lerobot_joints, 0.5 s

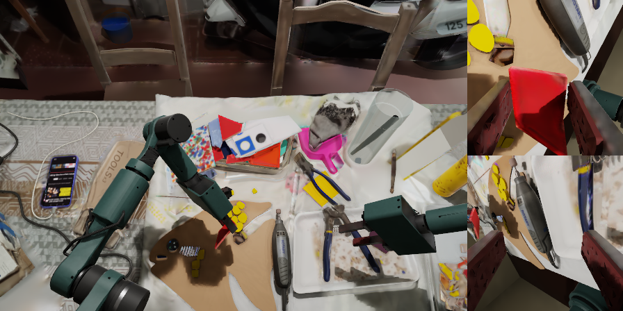R joints 131 -92 69 85 52 -97 -121, 431 -154 131, 5 69 -72, -32 -67 -67, 50. L joints -141 -105 110 -39 -48 103 17, 463 128 110, -45 -50 -74, -55 -50 67, 33. Camera 231 101 848, 50 2 -87, 0 -100 -2
{"right_j1.pos": 130.8, "right_j2.pos": -92.4, "right_j3.pos": 69.0, "right_j4.pos": 85.4, "right_j5.pos": 51.7, "right_j6.pos": -96.7, "right_j7.pos": -120.6, "right_grip.pos": 58, "left_j1.pos": -141.5, "left_j2.pos": -104.7, "left_j3.pos": 109.7, "left_j4.pos": -39.0, "left_j5.pos": -47.8, "left_j6.pos": 103.3, "left_j7.pos": 16.8, "left_grip.pos": 38}

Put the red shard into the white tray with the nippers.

{"right_j1.pos": 118.8, "right_j2.pos": -99.5, "right_j3.pos": 74.3, "right_j4.pos": 90.6, "right_j5.pos": 54.0, "right_j6.pos": -84.9, "right_j7.pos": -122.1, "right_grip.pos": 57, "left_j1.pos": -136.3, "left_j2.pos": -104.8, "left_j3.pos": 95.8, "left_j4.pos": -41.4, "left_j5.pos": -57.0, "left_j6.pos": 104.3, "left_j7.pos": 2.2, "left_grip.pos": 0}
